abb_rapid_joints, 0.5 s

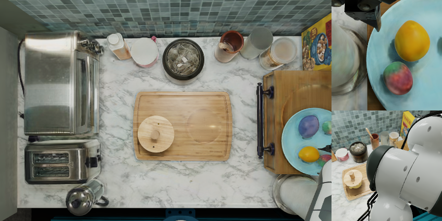R joints -28 9 -25 -112 5 120 36, 363 -464 223, 2 1 -100, 100 -3 2, 78. Camera 507 22 1051, 4 4 -100, -1 -100 -4
MoveAbsJ [-28.1,8.7,-25.4,-112.1,5.4,120.4,35.9], vmax, fine, tool0;
g_MoveTo 78.0;

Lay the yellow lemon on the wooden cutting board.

MoveAbsJ [-28.1,11.3,-25.4,-109.7,5.7,119.8,35.8], vmax, fine, tool0;
g_MoveTo 78.8;
